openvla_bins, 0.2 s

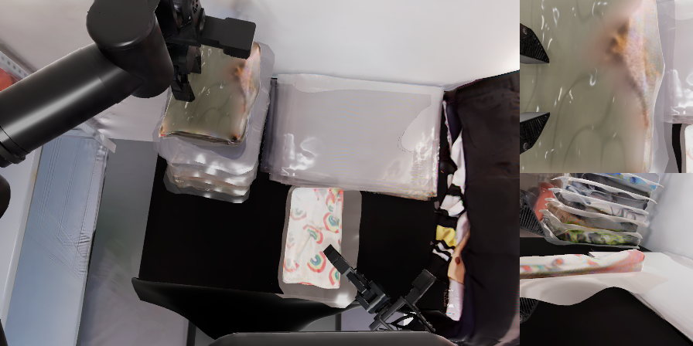R 173 188 957, -59 -64 49, 41 27 87, 47. L -134 -175 781, 0 24 97, -18 96 -23, 50. Camera 1044, 0 -24 -97

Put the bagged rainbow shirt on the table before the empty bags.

129 129 128 128 129 128 219 128 128 128 128 128 128 123
